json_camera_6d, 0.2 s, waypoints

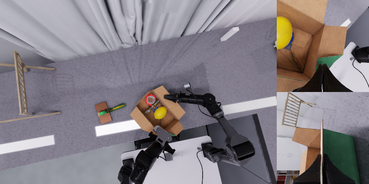R 165 26 753, -96 -8 26, 27 -18 95, 3. L 155 240 694, 57 -17 81, 76 49 -43, 0. Camera 867, 0 -8 -100
{"right": {"position": [0.165, 0.026, 0.753], "rotation": [0.024, -0.981, -0.194, 0.272, -0.180, 0.945], "gripper": 0.003}, "left": {"position": [0.155, 0.240, 0.694], "rotation": [0.325, -0.855, -0.404, 0.757, 0.491, -0.431], "gripper": 0.000}}

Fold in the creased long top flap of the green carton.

{"right": {"position": [0.163, 0.033, 0.757], "rotation": [-0.001, -0.984, -0.177, 0.264, -0.171, 0.949], "gripper": 0.000}, "left": {"position": [0.125, 0.245, 0.682], "rotation": [0.313, -0.823, -0.473, 0.776, 0.509, -0.372], "gripper": 0.000}}
